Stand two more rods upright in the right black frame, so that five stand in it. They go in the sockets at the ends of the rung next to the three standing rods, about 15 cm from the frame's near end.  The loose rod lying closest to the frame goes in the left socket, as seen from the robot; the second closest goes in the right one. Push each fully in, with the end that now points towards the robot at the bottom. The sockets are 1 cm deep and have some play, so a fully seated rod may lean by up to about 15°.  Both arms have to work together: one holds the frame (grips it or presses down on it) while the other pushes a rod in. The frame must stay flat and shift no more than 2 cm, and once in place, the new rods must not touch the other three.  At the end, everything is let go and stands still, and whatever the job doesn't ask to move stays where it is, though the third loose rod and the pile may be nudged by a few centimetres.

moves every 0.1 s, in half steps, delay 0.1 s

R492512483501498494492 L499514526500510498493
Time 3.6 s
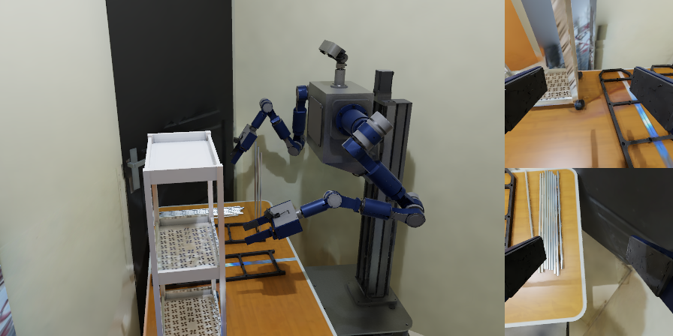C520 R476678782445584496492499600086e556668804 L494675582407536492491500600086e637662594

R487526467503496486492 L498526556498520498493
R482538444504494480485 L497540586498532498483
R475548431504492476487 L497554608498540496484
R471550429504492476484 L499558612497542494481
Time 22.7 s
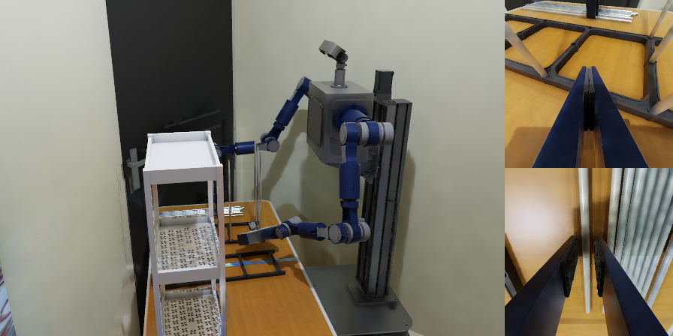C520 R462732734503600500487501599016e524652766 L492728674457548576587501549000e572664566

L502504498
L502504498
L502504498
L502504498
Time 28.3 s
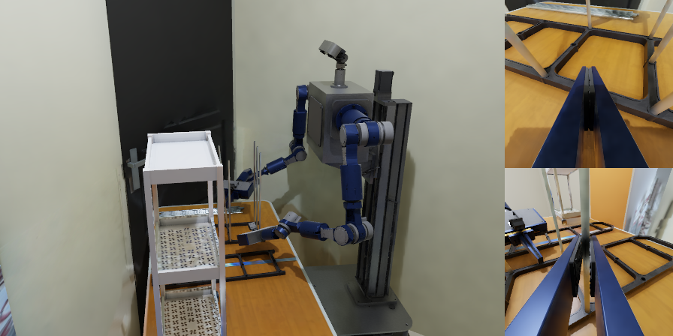C520 R471706707469513406405501531007e561671791 L491728674456547576587500550000e577667569

R504502502 L504506498
L504506496
L504506498
L504506498
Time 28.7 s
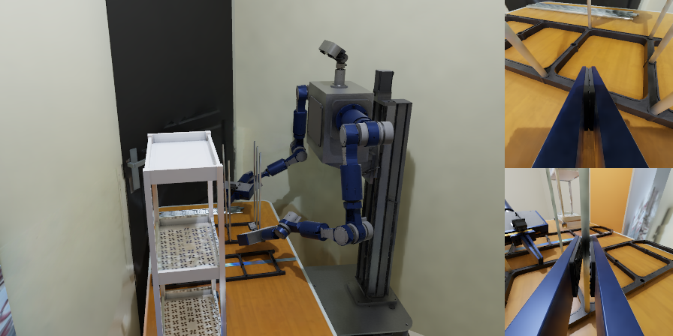C520 R471706708469510406405500532007e561672790 L491728674456547576587500550000e577667569

L504506498
L504506498
L504506498
L504506498
R500498500500500500520 L504506498
R500496500500500500520 L504506498
R502496500500500500507 L504506496
R502498500 L504506498
R506496523 L500498502
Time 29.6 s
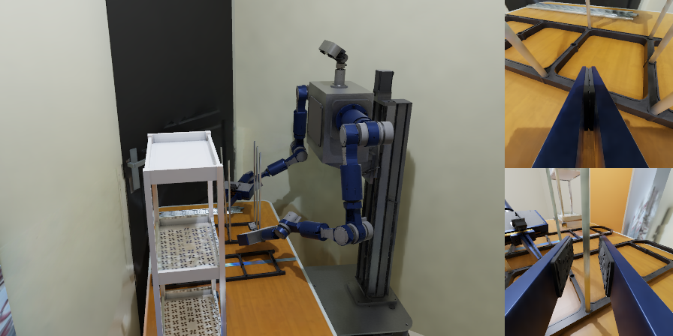C520 R471706708469510406405500532025e562672791 L491728674456547576587500550000e577667569

R511492547 L498490504e516510518
R511486573500500500511 L503468490e526506503
R511478590500500500511 L507448475
R505474585500500500508 L507444448
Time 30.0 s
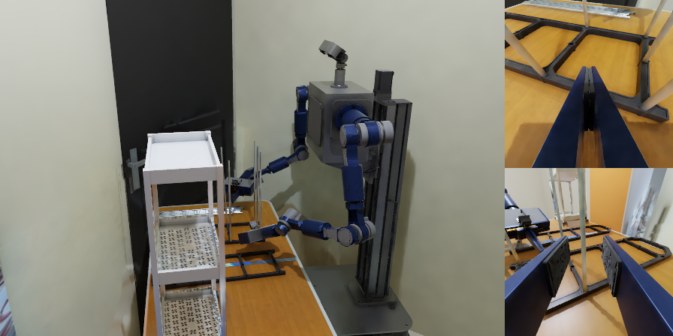C520 R473703722468511406405500532036e564671798 L493723672458550576587499549000e581667567

R501476572500500500505 L511444431
R499480550 L508460444
R499486534 L506480460
R498494516 L504490480
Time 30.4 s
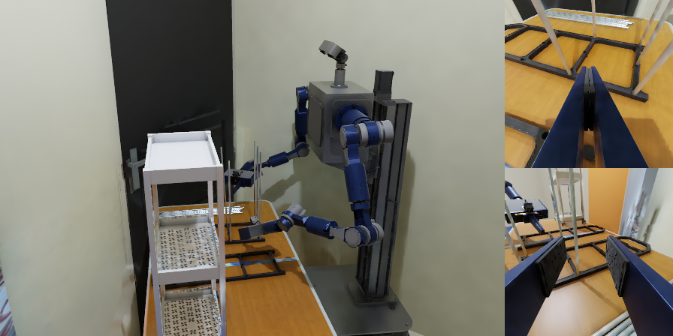C520 R473699734468511406405500532041e566670805 L494714661457550575587501549000e583662558

L500498496
hold
hold
hold
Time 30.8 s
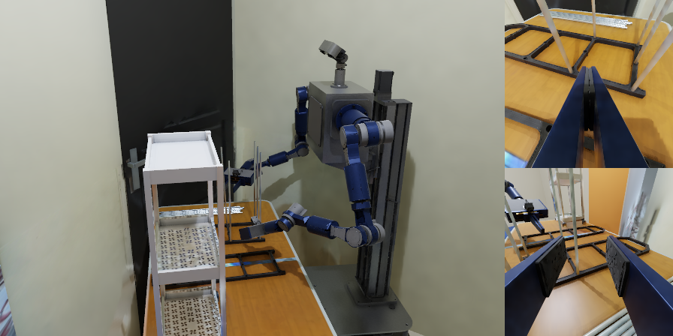C520 R473699735468511406405500532041e566669806 L495714659458550575587500549000e583661556

hold
hold
hold
hold
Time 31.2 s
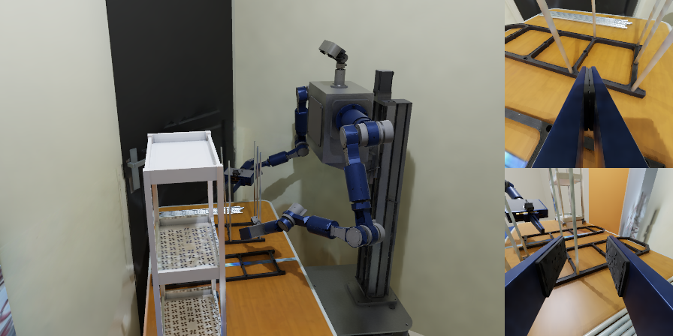C520 R473699735468511406405500532041e566669806 L495714659458550575587500549000e583661556

hold
hold
hold
hold
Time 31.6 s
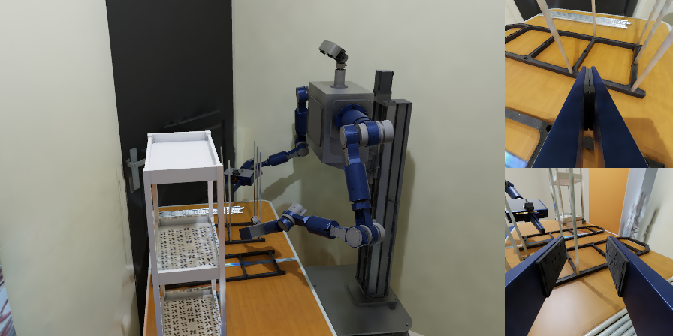C520 R473699735468511406405500532041e566669806 L495714659458550575587500549000e583661556

hold
hold
hold
hold
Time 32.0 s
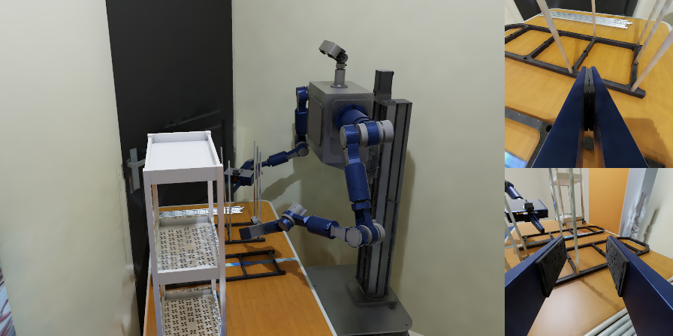C520 R473699735468511406405500532041e566669806 L495714659458550575587500549000e583661556

done
